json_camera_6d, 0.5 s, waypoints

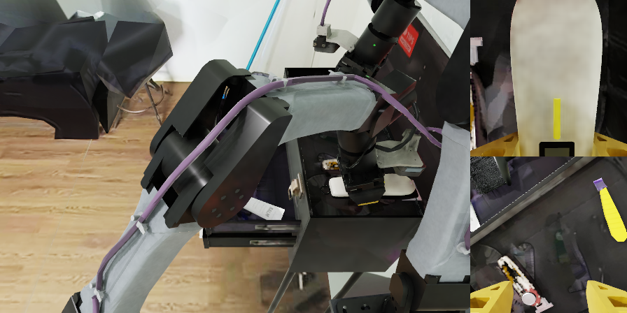R 220 -140 635, -26 56 79, 54 -60 60, 49. L 245 58 596, 36 61 71, 0 76 -65, 38. Camera 563, 0 -62 -78
{"right": {"position": [0.220, -0.140, 0.635], "rotation": [-0.805, -0.575, 0.147, 0.535, -0.597, 0.598], "gripper": 0.049}, "left": {"position": [0.245, 0.058, 0.596], "rotation": [0.934, -0.233, -0.272, -0.002, 0.756, -0.655], "gripper": 0.038}}

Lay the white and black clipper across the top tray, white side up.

{"right": {"position": [0.220, -0.140, 0.635], "rotation": [-0.805, -0.575, 0.147, 0.535, -0.597, 0.598], "gripper": 0.049}, "left": {"position": [0.241, 0.073, 0.622], "rotation": [0.948, -0.208, -0.239, 0.011, 0.776, -0.631], "gripper": 0.028}}
